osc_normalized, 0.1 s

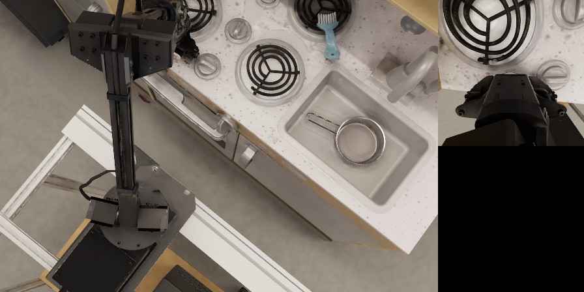R 276 159 19, 0 1 -100, 10 -100 -1, 50. Camera 66 -104 842, 13 10 -99, 61 -79 0

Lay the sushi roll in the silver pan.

[0.000, 0.000, 0.000, 0.000, 0.000, 0.000, -1.00]
